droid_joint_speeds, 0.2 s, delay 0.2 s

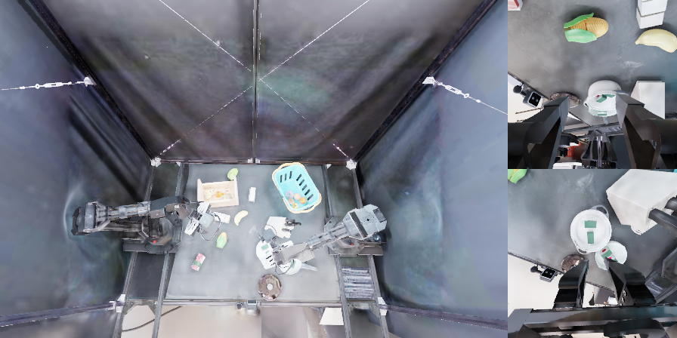R joints 21 6 10 -9 73 84, -117 -102 145, 13 5 -99, 50 -86 3, 30. L joints 16 -33 45 152 -54 -127, -2 193 197, -24 -52 -82, 91 -42 0, 45. Camera -231 10 1258, 44 -1 -90, 1 -100 1

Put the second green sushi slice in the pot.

[0.00, 0.00, 0.01, 0.00, 0.00, 0.00, 0.55, 0.00, 0.00, 0.00, 0.00, 0.00, 0.00, 0.31]
